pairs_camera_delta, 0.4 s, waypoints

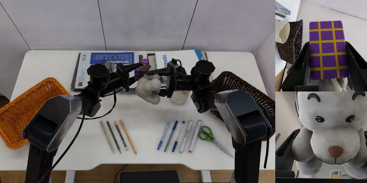R 43 -30 746, -100 0 -2, -1 70 71, 87. L 7 -80 800, 83 -41 37, -4 -71 -70, 50. Camera 873, 2 -49 -87

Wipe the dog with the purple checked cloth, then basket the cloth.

R: position x=+0 y=+0 z=+0 grip=-25 | L: position x=-2 y=+24 z=-24 rotation rx=-0.4 ry=-4.8 rz=-3.8 grip=-22
